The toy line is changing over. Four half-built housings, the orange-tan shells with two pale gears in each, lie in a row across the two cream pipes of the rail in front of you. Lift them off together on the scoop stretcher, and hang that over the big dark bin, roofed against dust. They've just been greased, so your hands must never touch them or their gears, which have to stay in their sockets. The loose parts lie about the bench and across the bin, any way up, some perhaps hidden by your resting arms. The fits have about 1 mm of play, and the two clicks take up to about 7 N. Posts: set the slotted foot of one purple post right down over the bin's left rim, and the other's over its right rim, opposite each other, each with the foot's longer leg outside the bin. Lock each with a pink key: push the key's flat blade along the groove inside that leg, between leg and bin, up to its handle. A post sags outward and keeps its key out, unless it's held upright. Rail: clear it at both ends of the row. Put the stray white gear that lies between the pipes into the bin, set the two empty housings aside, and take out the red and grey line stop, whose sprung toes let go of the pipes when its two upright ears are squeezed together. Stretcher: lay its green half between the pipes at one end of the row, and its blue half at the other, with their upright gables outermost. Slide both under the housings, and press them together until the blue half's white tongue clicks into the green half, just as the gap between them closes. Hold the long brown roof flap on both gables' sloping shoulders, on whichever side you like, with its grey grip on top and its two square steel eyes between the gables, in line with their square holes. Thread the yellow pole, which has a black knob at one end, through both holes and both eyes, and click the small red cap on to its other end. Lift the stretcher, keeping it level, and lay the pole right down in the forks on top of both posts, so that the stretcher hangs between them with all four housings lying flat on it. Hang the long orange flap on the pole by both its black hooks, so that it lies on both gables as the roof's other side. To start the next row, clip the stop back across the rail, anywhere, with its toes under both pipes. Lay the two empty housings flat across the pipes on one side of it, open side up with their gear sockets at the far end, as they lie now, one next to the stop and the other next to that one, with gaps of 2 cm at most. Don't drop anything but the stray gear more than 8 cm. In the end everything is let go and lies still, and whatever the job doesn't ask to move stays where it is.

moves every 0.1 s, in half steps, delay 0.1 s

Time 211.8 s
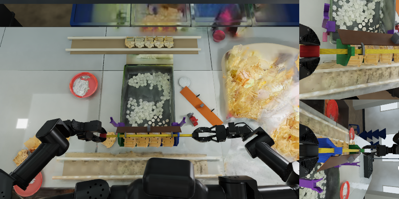C569 R556782306404526498499503600024e639719242 L437782305547588499501498400023e379695231

R490484567e481542517 L496486570
R493488548e485534511 L499490554
R494490538 L500492544
R496494534 L500494538
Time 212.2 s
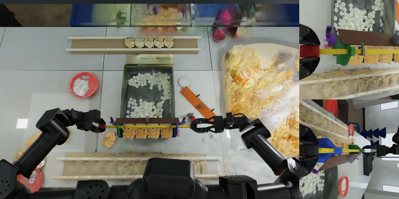C569 R554781317404526499499503600024e636726245 L436781316547588499501498400023e380698239

R496492534 L502494536
R496492528 L502494532
R497492518 L503494522
R497492514 L503494520
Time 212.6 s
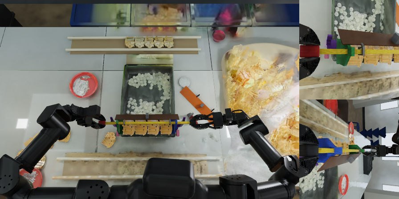C569 R554781322404526499499503600024e634729248 L435781321547588499501498400023e380700243

R499494514 L503494520
R497494516 L503494520
R497494516 L503494518
R499492516 L503494518
